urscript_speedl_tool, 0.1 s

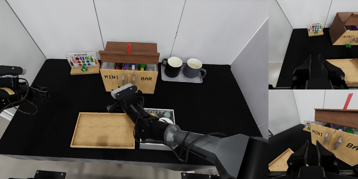R -70 466 318, -53 27 80, 84 3 55, 23. L -342 412 283, 3 73 68, 100 0 -4, 22. Camera 638, 0 82 57, 100 0 0

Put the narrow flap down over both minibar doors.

speedl(in_tool([0.053, -0.111, 0.035, 0.46, -0.20, 0.19]), a=5) # right
rq_move(194) # right
speedl(in_tool([0.000, 0.000, 0.000, 0.00, 0.00, 0.00]), a=5) # left
rq_move(194) # left
